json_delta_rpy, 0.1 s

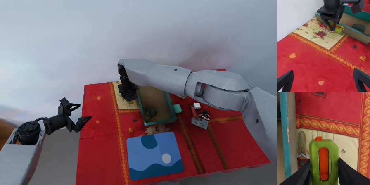R 592 59 74, -24 -3 -97, -13 99 0, 37. L 478 278 188, 55 -67 -50, -77 -63 1, 90. Base. Head -8 56. Camera 171 53 775, 54 -7 -84, -13 -99 -1

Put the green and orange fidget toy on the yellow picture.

{"right": {"position": {"x": 5.4, "y": -0.6, "z": -5.4}, "rotation": {"roll": 0.3, "pitch": -0.5, "yaw": -0.1}, "grip": 0.27}}
